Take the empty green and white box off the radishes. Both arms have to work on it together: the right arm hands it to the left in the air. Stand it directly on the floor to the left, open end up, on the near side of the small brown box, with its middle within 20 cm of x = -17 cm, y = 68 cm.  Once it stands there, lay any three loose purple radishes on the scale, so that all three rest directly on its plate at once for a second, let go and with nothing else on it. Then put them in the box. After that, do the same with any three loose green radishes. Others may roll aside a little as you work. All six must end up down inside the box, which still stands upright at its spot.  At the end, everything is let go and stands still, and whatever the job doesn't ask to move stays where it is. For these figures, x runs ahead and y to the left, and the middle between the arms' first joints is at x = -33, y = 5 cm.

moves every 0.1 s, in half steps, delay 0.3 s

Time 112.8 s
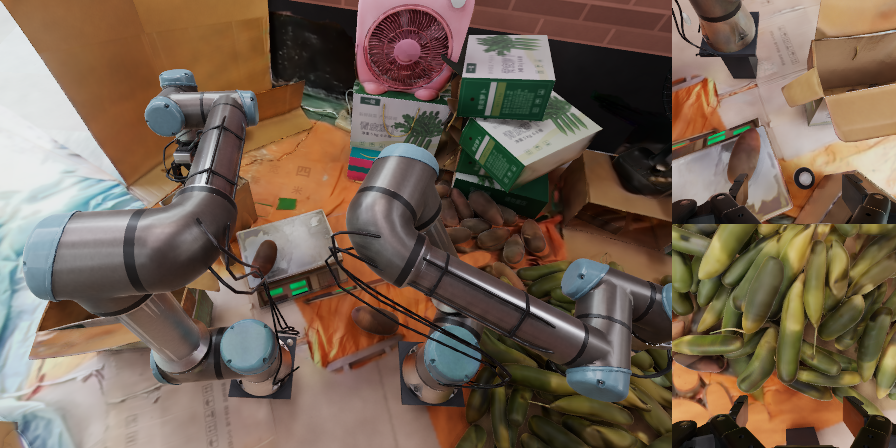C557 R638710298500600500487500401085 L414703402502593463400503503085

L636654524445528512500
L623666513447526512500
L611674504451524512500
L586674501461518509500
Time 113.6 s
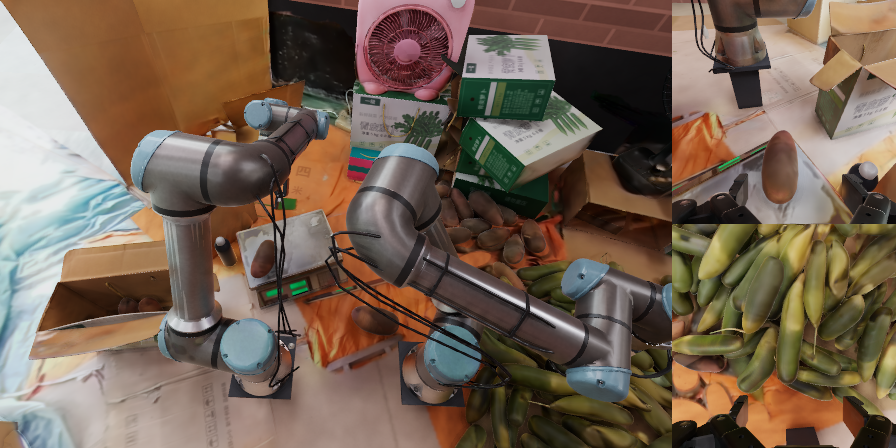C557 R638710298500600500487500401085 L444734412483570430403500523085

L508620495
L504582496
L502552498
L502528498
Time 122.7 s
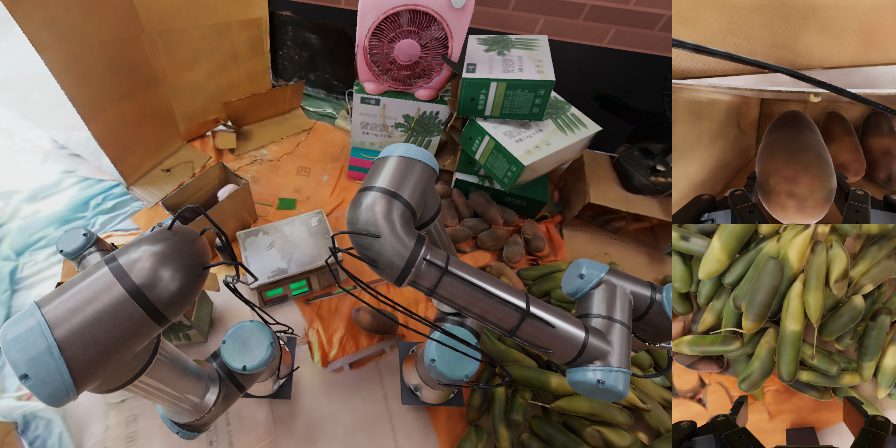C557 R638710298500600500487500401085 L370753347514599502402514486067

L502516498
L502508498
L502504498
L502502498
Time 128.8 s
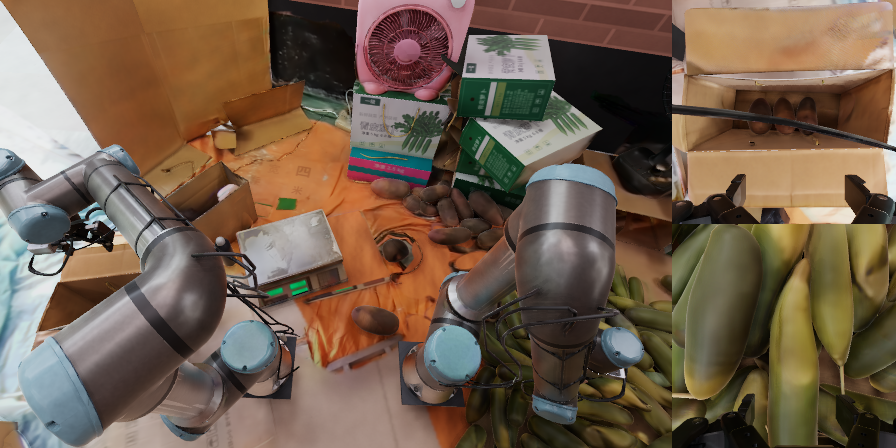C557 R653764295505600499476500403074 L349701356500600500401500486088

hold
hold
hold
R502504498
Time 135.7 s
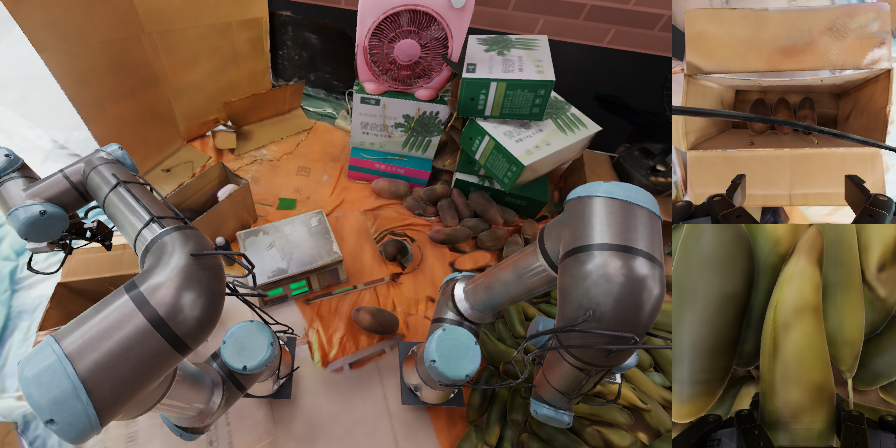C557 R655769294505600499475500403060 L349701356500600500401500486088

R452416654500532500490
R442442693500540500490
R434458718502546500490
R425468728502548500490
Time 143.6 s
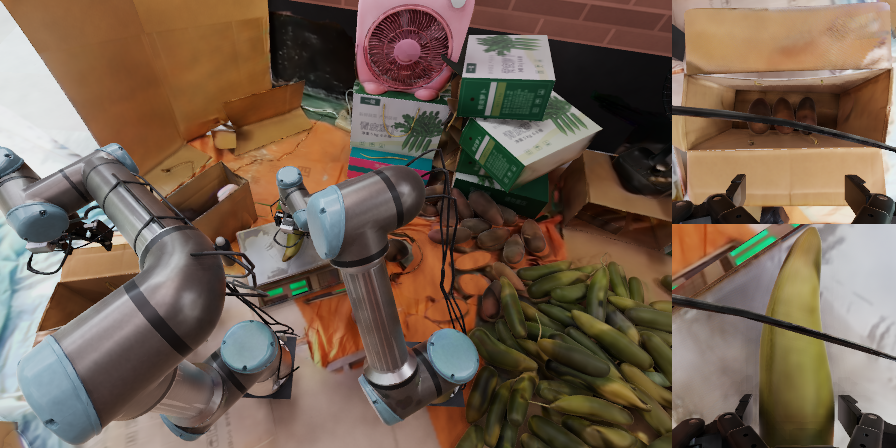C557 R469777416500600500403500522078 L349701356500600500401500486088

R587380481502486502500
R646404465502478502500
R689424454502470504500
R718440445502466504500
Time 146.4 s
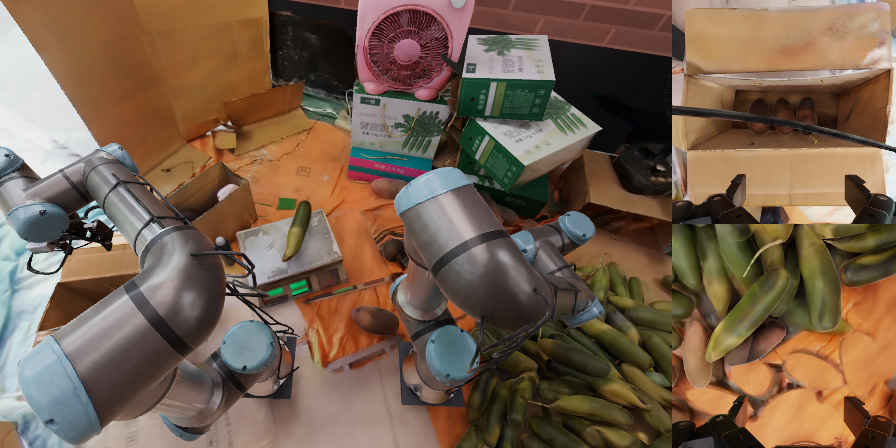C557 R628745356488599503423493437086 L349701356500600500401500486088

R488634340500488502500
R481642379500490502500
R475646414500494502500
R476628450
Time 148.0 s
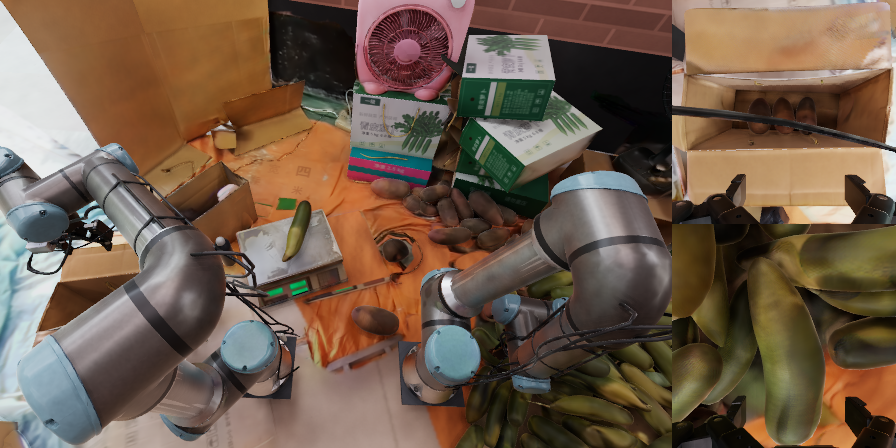C557 R629783322486599503431492428087 L349701356500600500401500486088

R496506502498502498500
R494510504
R492514507498504498500
R490516507498506500500
R488516507498506500500
R488516507496506500500
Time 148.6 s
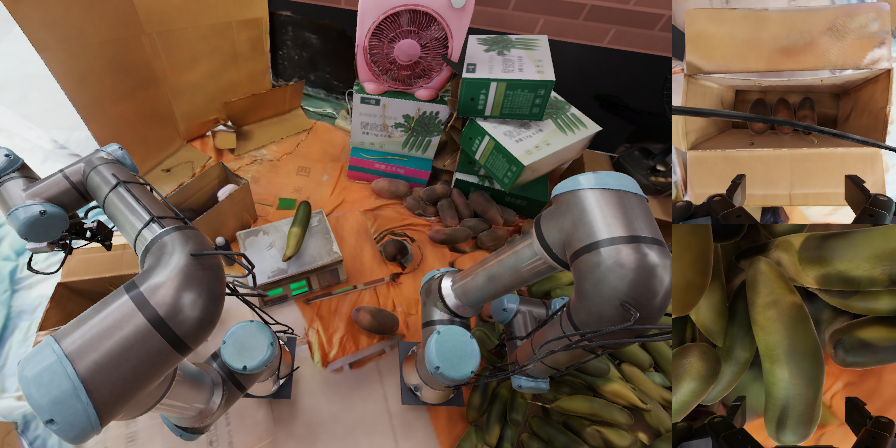C557 R629783322486599503430492429087 L349701356500600500401500486088

R488516507496506500500
R490518505
R492518505
R494520502
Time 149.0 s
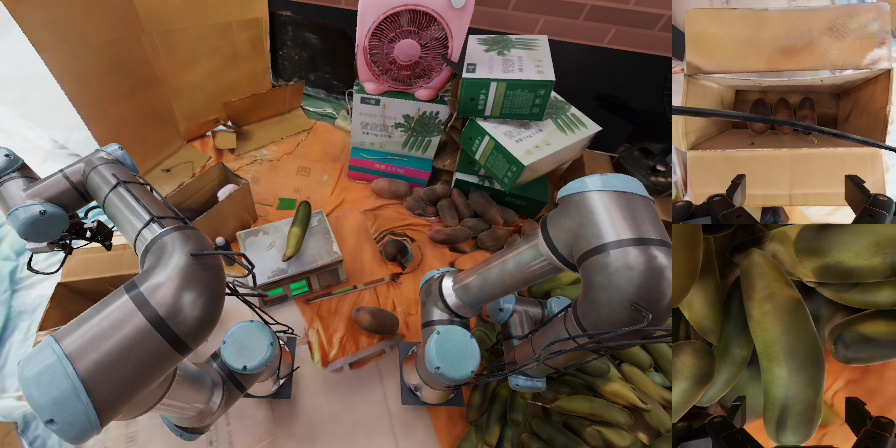C557 R628785323486599502429492431087 L349701356500600500401500486088

R496520502
R496522502
R498522502
R496522502
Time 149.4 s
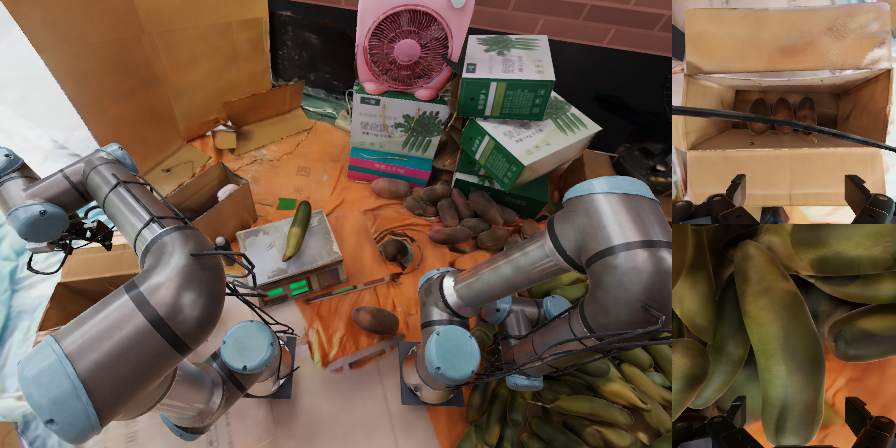C557 R627787324486599501427491432087 L349701356500600500401500486088

R496522500
R496522500
R496522500
R498522500
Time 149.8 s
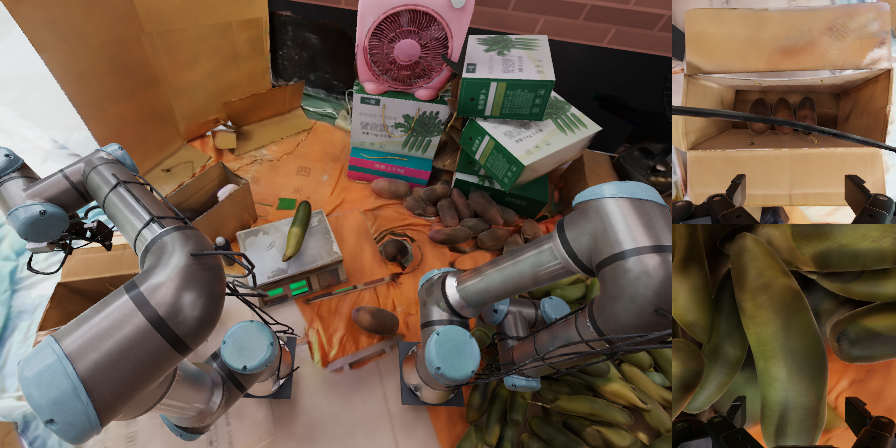C557 R627790324486599501427491432087 L349701356500600500401500486088

R498522500
R498522500
R498520500
R498516500
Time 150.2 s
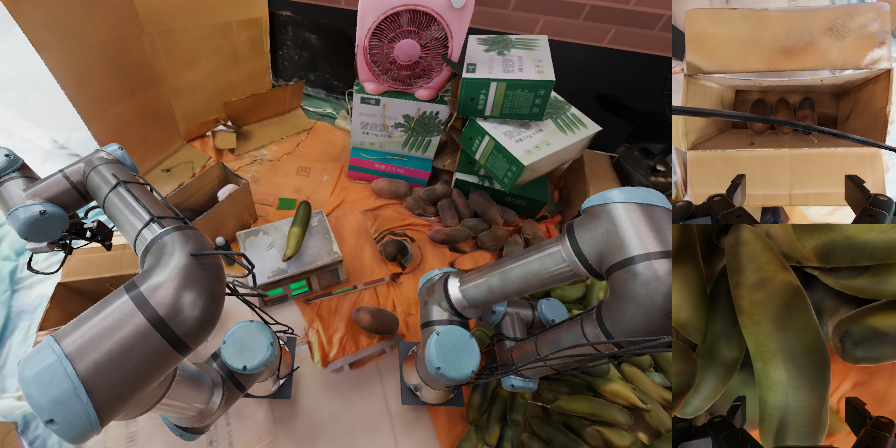C557 R626792324486599501427491432087 L349701356500600500401500486088

R500516500
R500514500
R500514500
R500514500
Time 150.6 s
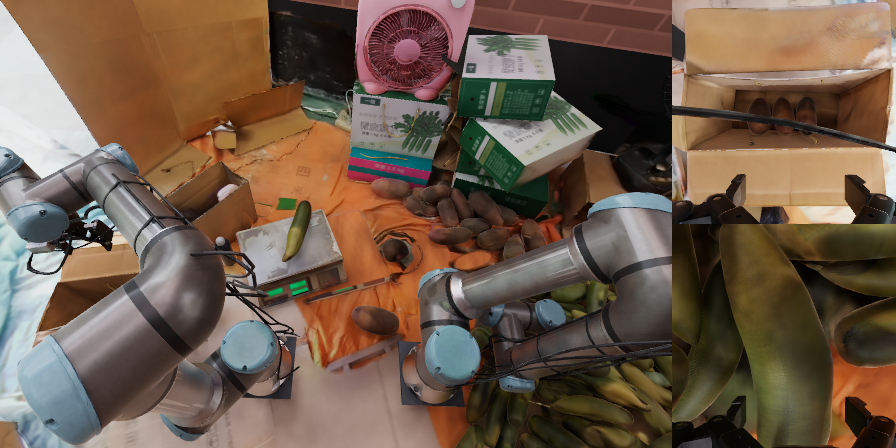C557 R626795324486599501427491432087 L349701356500600500401500486088

R500514500
R500512500
R500512500
R500510500
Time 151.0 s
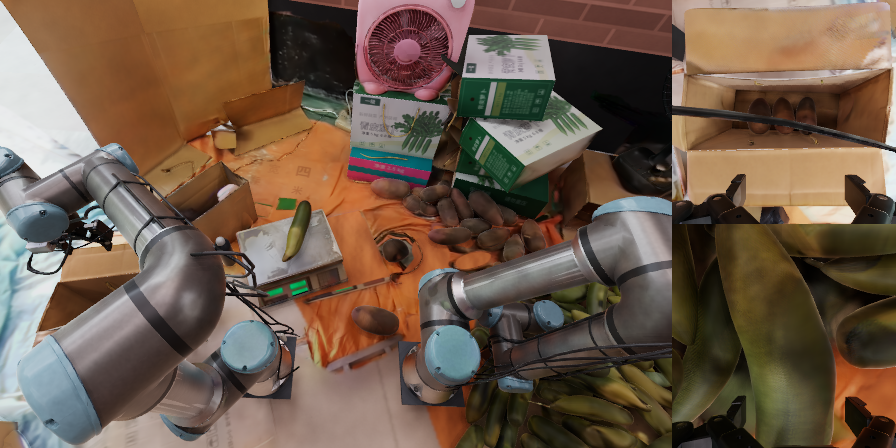C557 R625796324486599501427491432087 L349701356500600500401500486088

R500510500
R500510500
R500510502
R500510502
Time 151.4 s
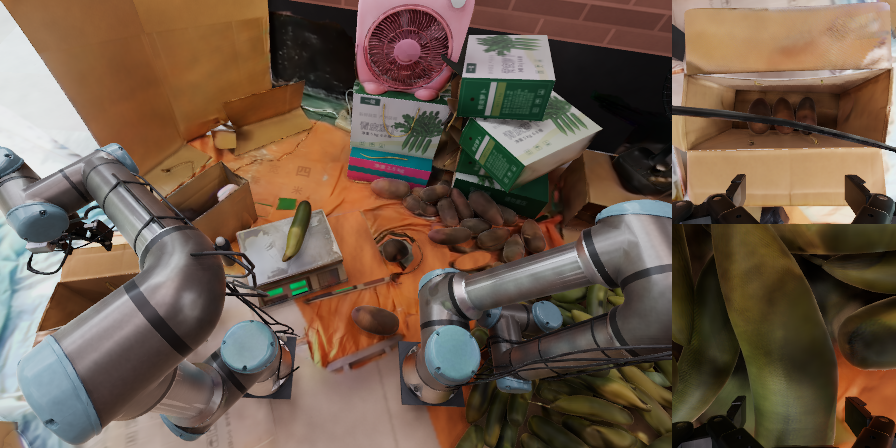C557 R625797324486599501427491432087 L349701356500600500401500486088

R500508502
R500506500
R500506500
R500508500
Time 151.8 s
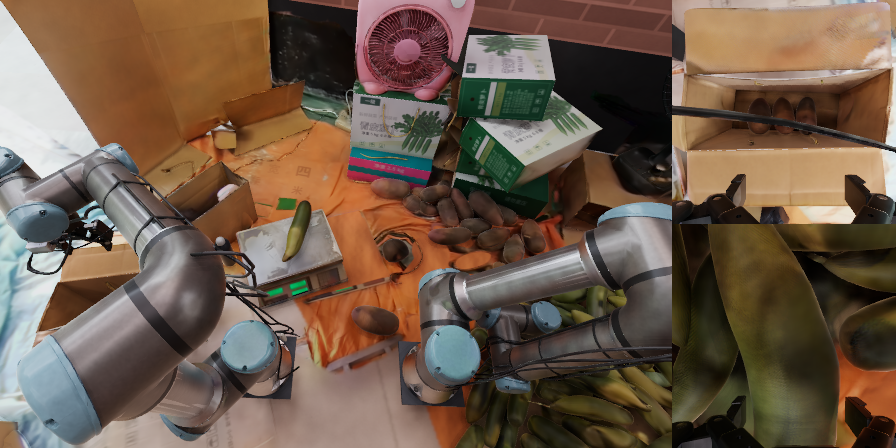C557 R625799324486599501427491432087 L349701356500600500401500486088

R500508500
R500508500
R500506500
R500504500
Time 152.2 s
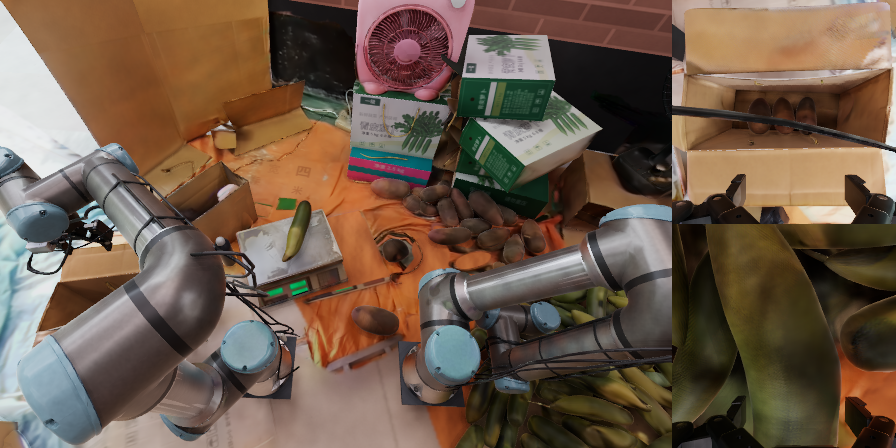C557 R625799324486599501427491432087 L349701356500600500401500486088

hold
R502502500500500500460
R502500500500500500460
R502500500500500500460
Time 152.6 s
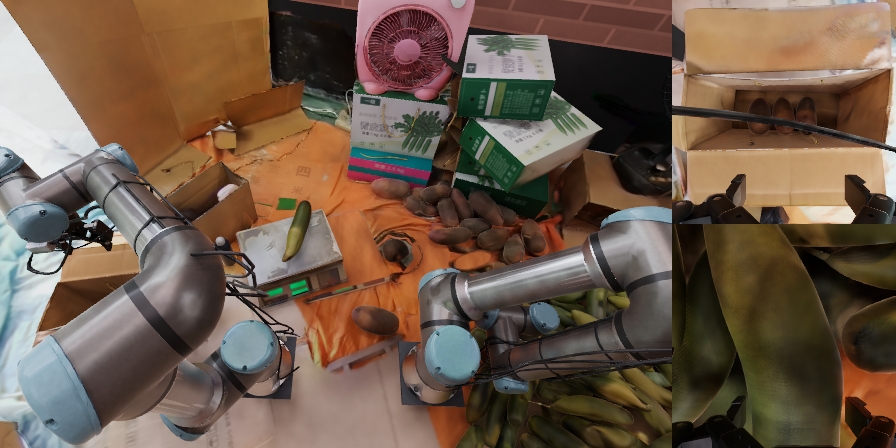C557 R625800324486599501427491432087 L349701356500600500401500486088

hold
R500500500500500500460
R500500500500500500460
R500500500500500500460
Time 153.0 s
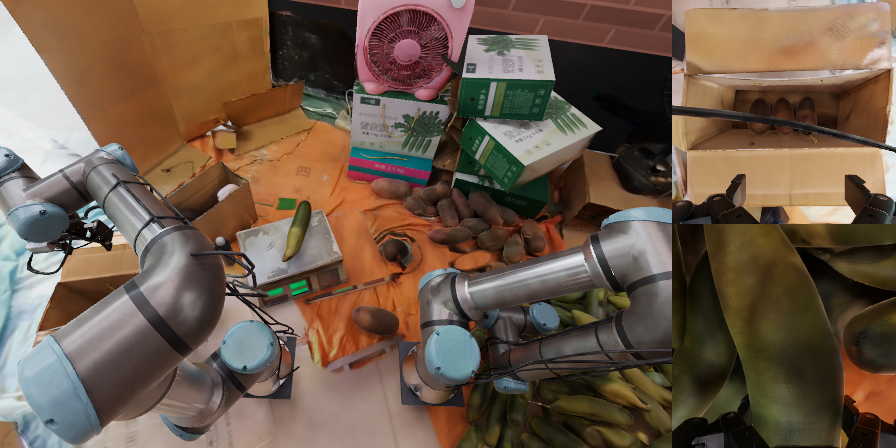C557 R625800324486599501427491432074 L349701356500600500401500486088

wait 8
R502480500
R506460500
R512416499
R516380499
R518352501
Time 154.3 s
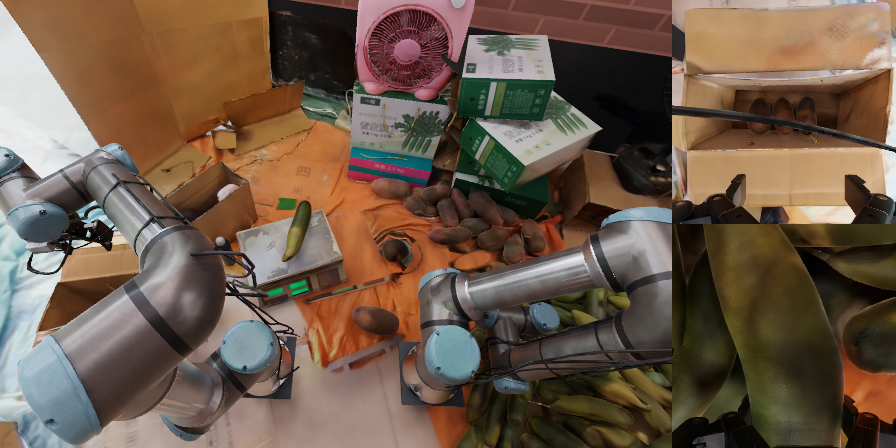C557 R625800324486599501427491432074 L349701356500600500401500486088

R520334500
R522328526502504498490
R522326552502508498490
R524330604502516500490
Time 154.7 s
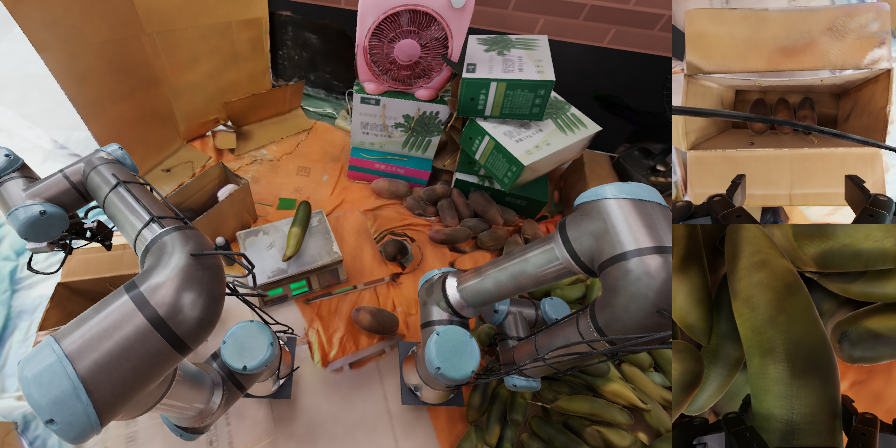C557 R627788324486599501427490432073 L349701356500600500401500486088

R525334645504524500490
R509346674504530500490
R494358689504532500490
R454382686504536500490
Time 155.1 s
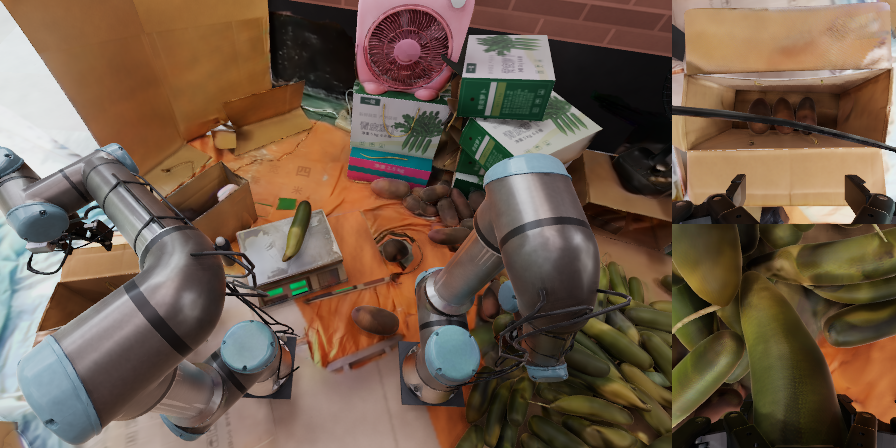C557 R630768329486599502425491434072 L349701356500600500401500486088

R419402681504536500490
R370432664506538502490
R333454651506540502490
R302474639506540502490
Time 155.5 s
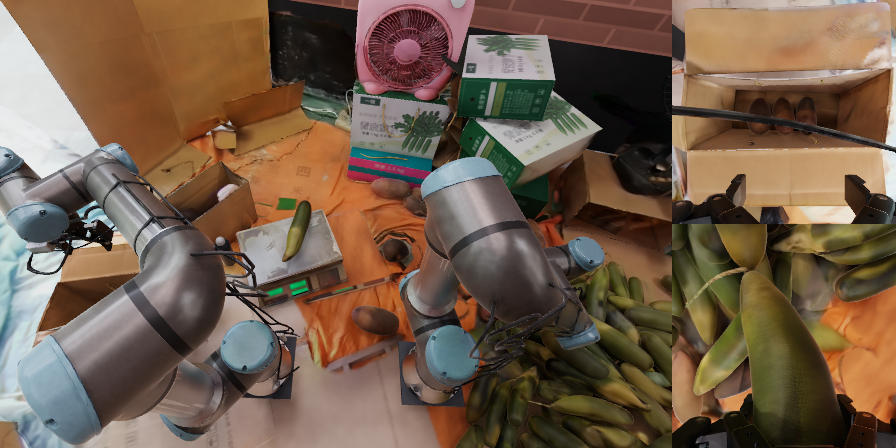C557 R630751350487599505417492444072 L349701356500600500401500486088

R281486631506540502490
R271494624506540502490
R264498616506540502490
R259500607506540502490
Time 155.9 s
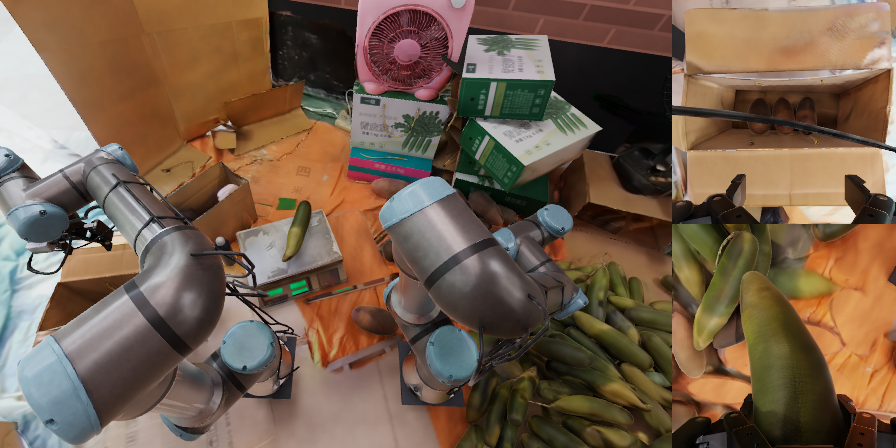C557 R613744370488599509409493458072 L349701356500600500401500486088

R257502597506540502490
R256506583504540502490
R253508571504538502490
R252510557504538502490
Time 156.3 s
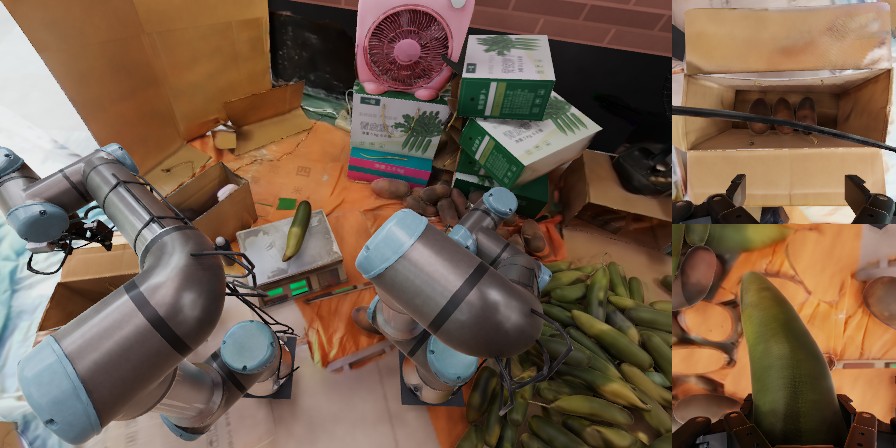C557 R585744384489599513404493474072 L349701356500600500401500486088

R253510549506536500490
R250512541506536500490
R250512533506534500490
R249512529506534502490
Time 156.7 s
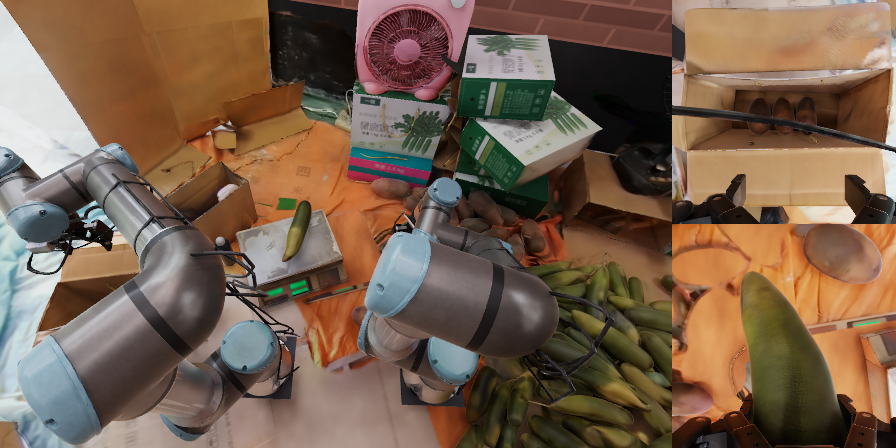C557 R556745394491598516401493490072 L349701356500600500401500486088

R249514527506534502490
R249514527506534502490
R247514527506536502490
R247514525506536502490
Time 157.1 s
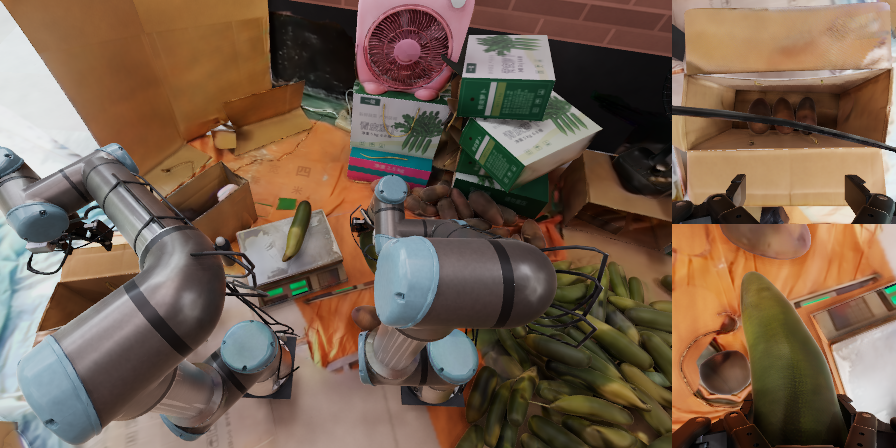C557 R527747398494598519400493504072 L349701356500600500401500486088

R247514525506536502490
R247516523506534502490
R249516523504534502490
R255520523504534500490
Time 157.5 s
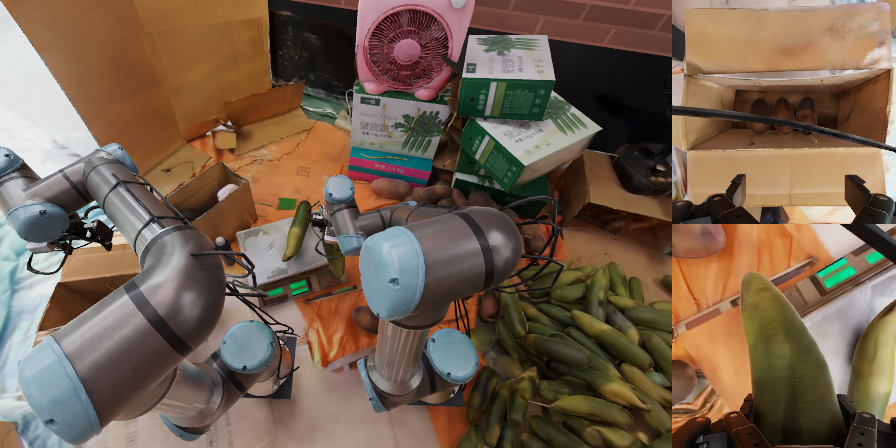C557 R497748402497598522402493518072 L349701356500600500401500486088

R261522524504532500490
R291536522504528500490
R319550522504522500490
R361570521502516500490
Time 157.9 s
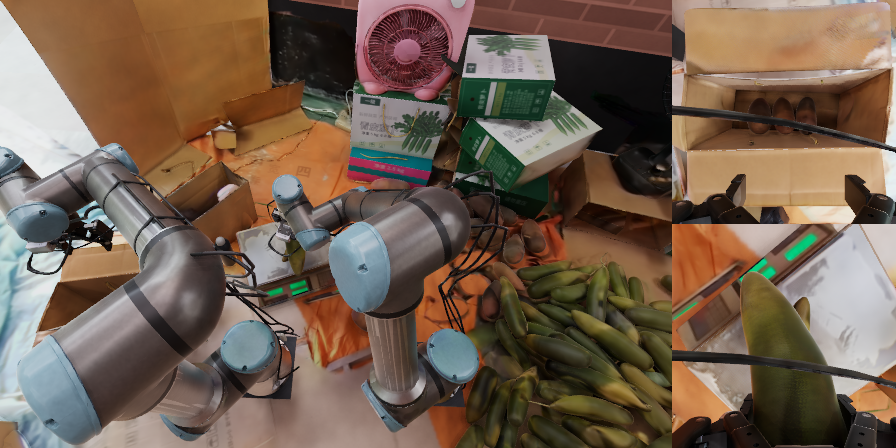C557 R467750406500597524406492532072 L349701356500600500401500486088

R395586520502510500490
R421598520
R437606519
R449600516
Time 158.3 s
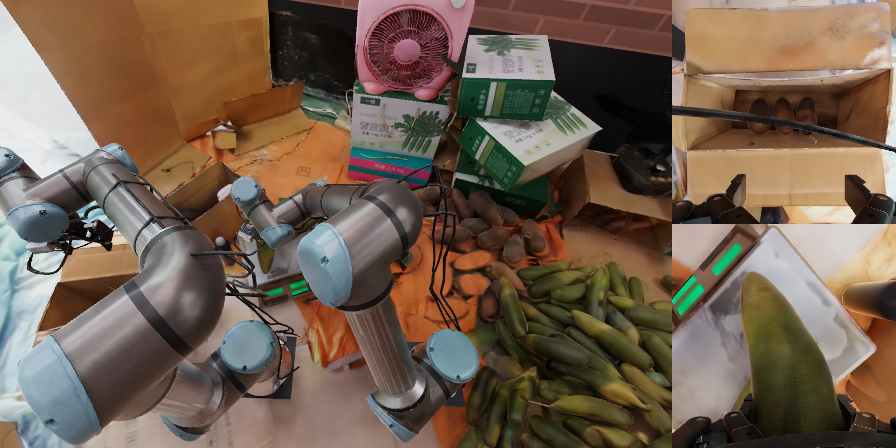C557 R445756408503597525409492541072 L349701356500600500401500486088

R457590513
R500500500
R500500500
R506484498
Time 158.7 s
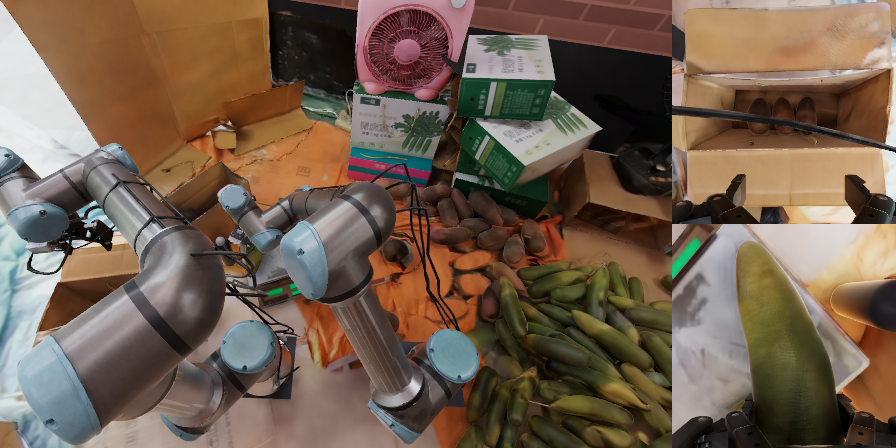C557 R438766411503597525410492543070 L349701356500600500401500486088

R508482497
R506486500
R504492500
R502494500
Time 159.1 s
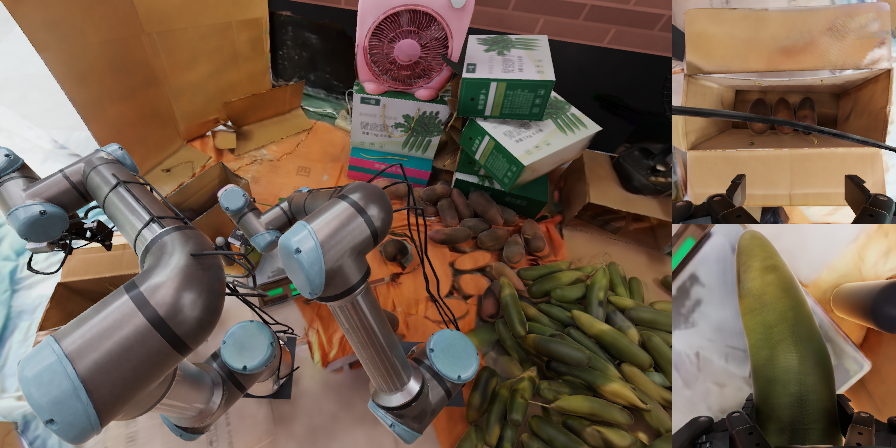C557 R437768411503597525410492543069 L349701356500600500401500486088

R500496500
R500496500
hold
hold
hold
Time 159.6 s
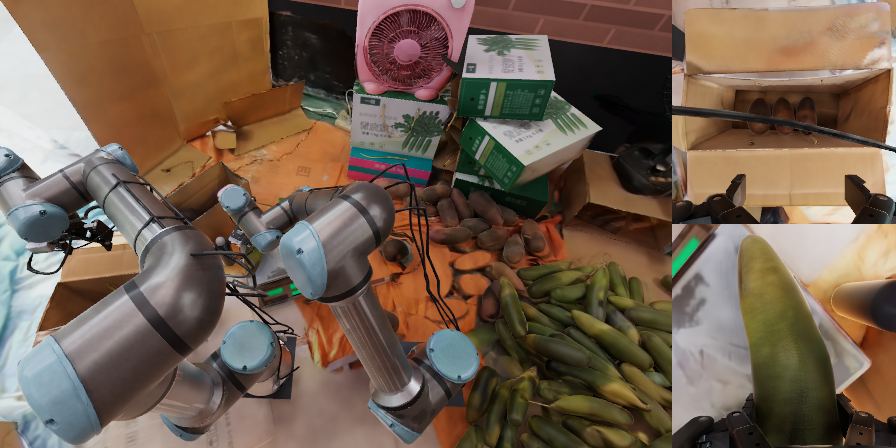C557 R438766411503597525410492543069 L349701356500600500401500486088

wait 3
R501492488492500501490
R502482476484502501490
R505476456474504504490
R506472441468504504490
R507486427466504505490
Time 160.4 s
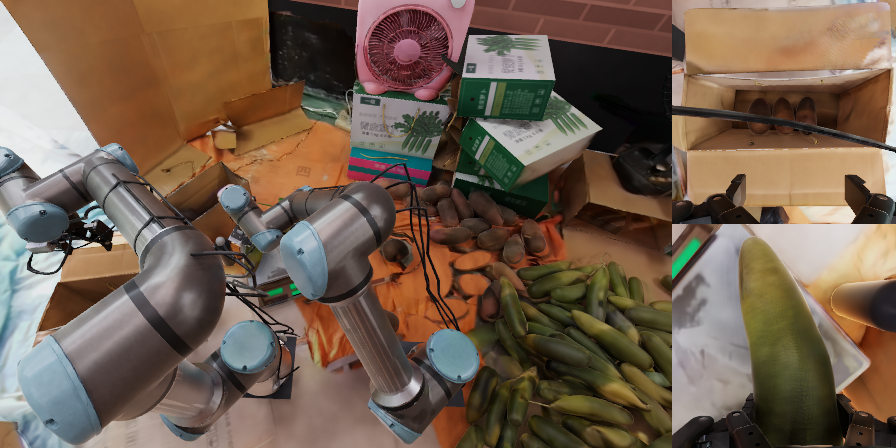C557 R438766410503597525410492543069 L349701356500600500401500486088

R510500417466504505490
R510516421470504504490
R510530427474504504490
R508540447482504503490
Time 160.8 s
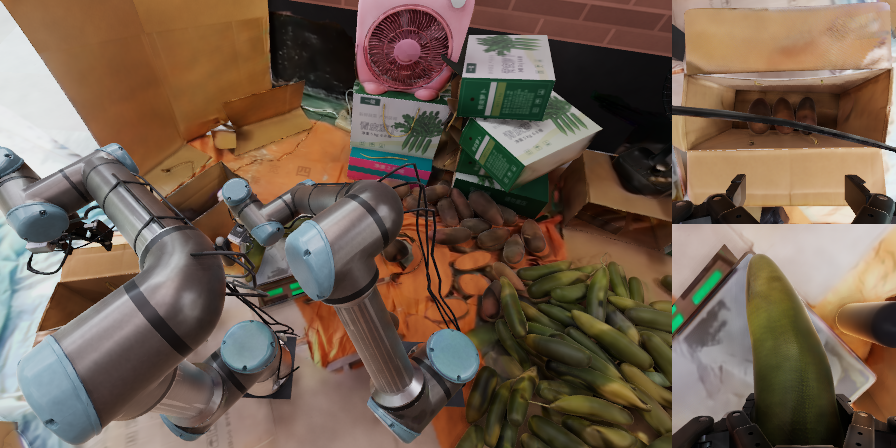C557 R438764404502599513411496545069 L349701356500600500401500486088

R505548463488502501490
R502538480494502500490
R501532488
R502520494
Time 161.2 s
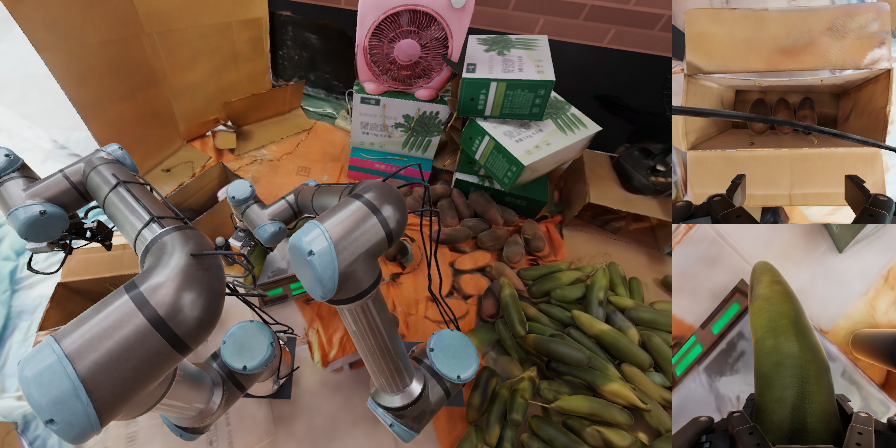C557 R440766396500600502412499547069 L349701356500600500401500486088

R502514496
R502510496
R502508496
R502508496
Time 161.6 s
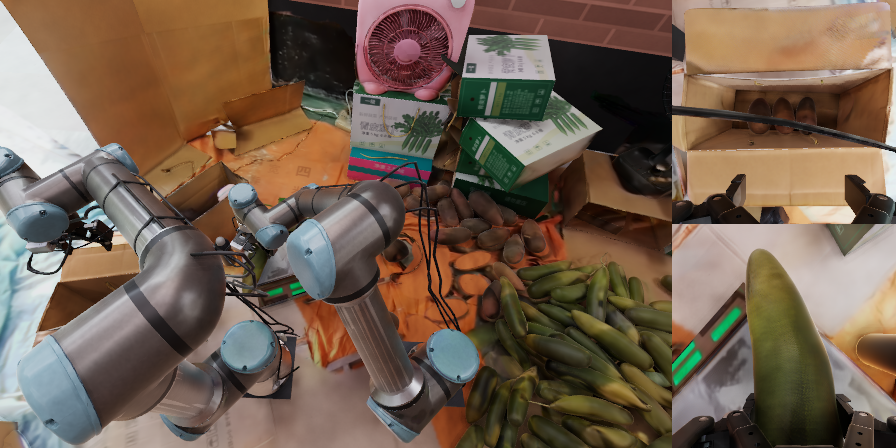C557 R440769394500600501412500547069 L349701356500600500401500486088

R500506496
R500508496
R500510496
R500512496
R500514496
R500514496
R500514496
R500514496
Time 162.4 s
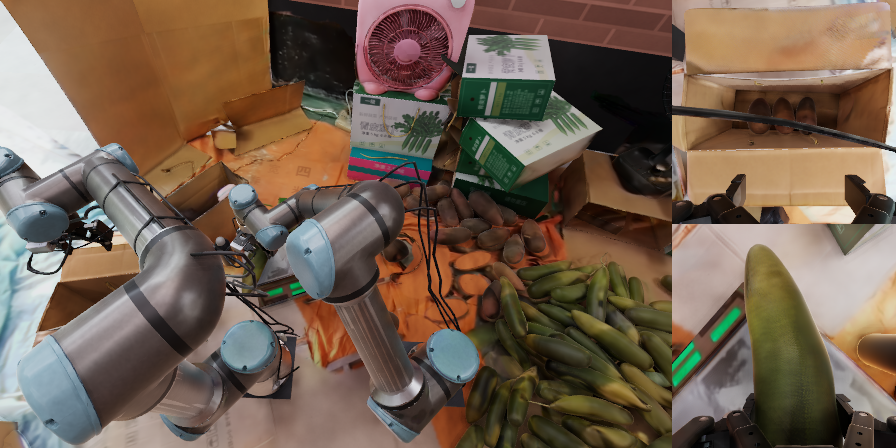C557 R440770394500600501412500547068 L349701356500600500401500486088

R502516496
R502516496
R502516496
R500500500
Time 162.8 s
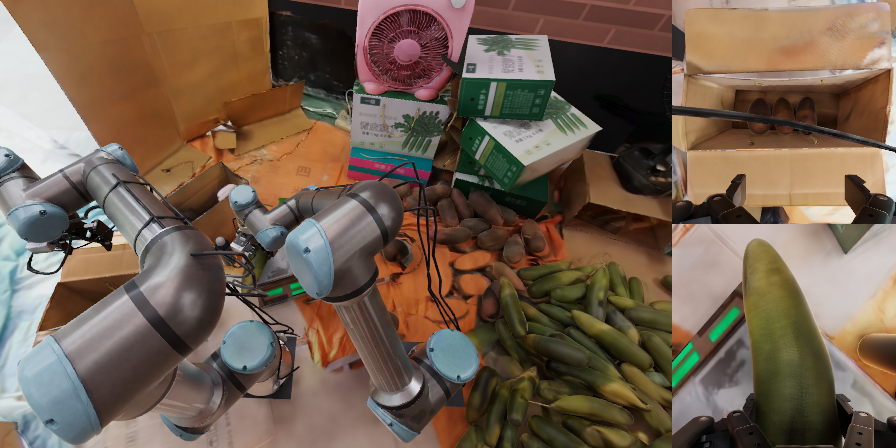C557 R440771394500600501412500548068 L349701356500600500401500486088

R500500500
R502498500
hold
hold
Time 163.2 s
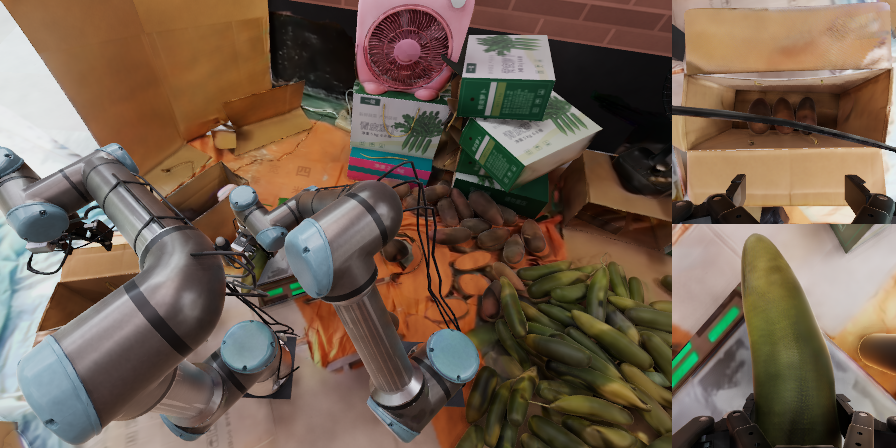C557 R440771394500600501412500548068 L349701356500600500401500486088

hold
hold
hold
R498500500502500500519
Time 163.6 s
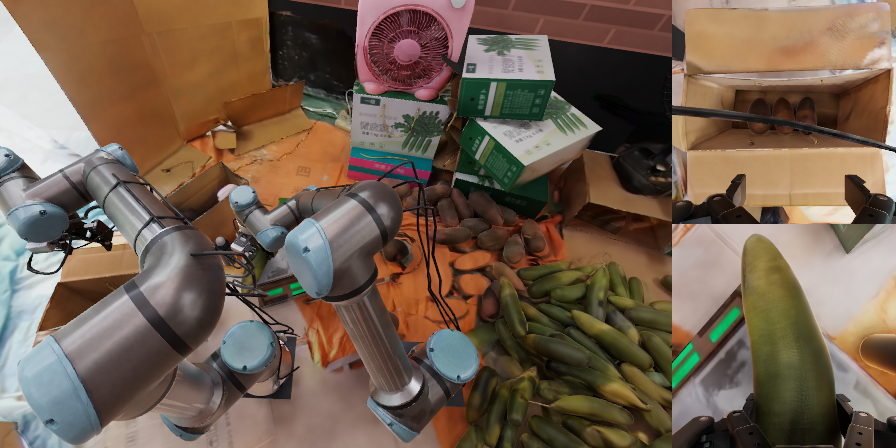C557 R440771394500600500412500547068 L349701356500600500401500486088

R498500500502500500519
R498500500502500500519
R498500500500500500519
R500500498500500500517
hold
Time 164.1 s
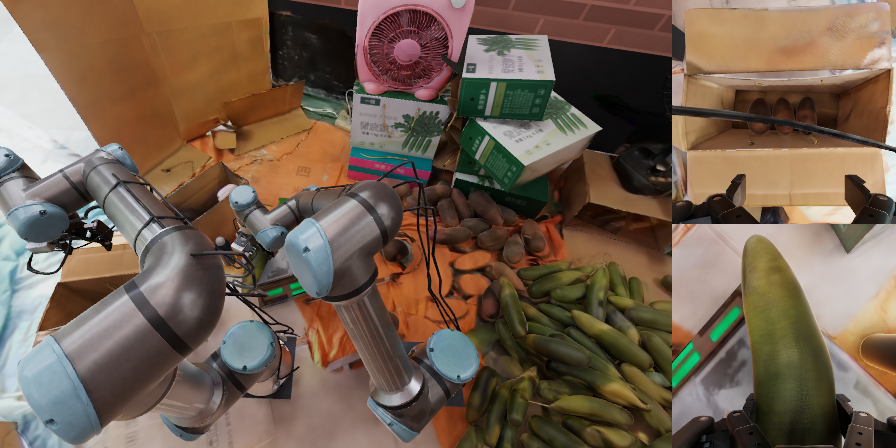C557 R440771394500600500412500547069 L349701356500600500401500486088

hold
hold
hold
hold
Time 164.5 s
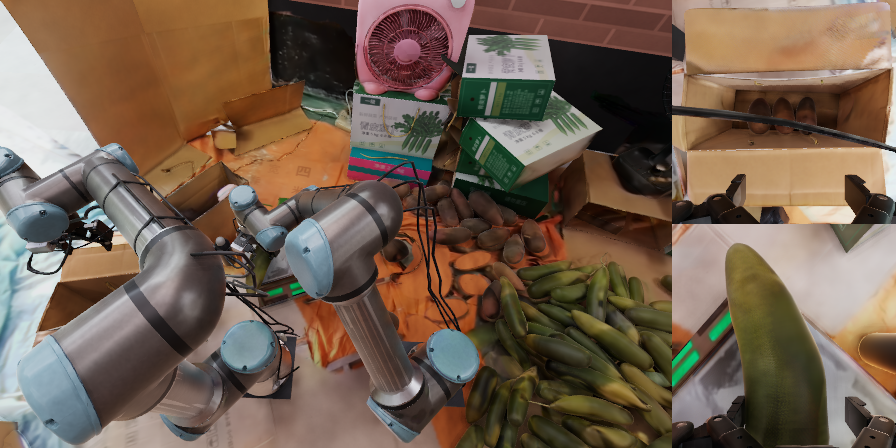C557 R440771394500600501412500547087 L349701356500600500401500486088

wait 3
R500480502
R500458502
R500420502
R500386506500502502500
R518380525500520502500
R535384543500538502500
R559406570500562500500
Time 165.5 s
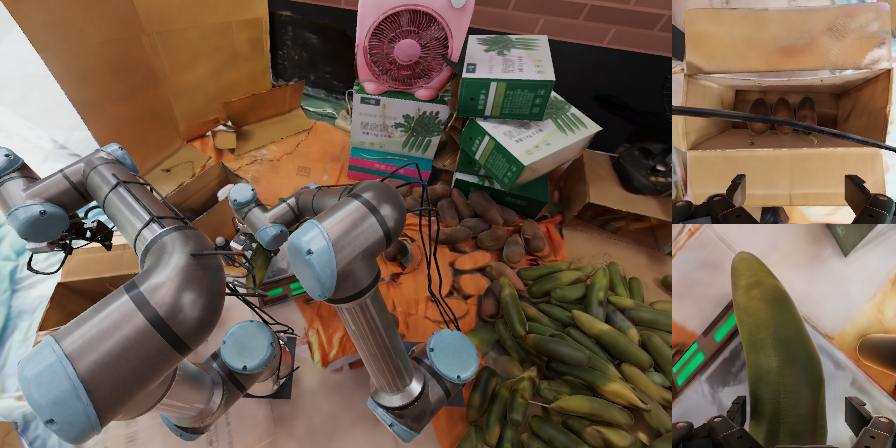C557 R440767394500600500412500547087 L349701356500600500401500486088

R577426592500582500500
R590440607500596500500
R597450617500604500500
R599456617500606500500
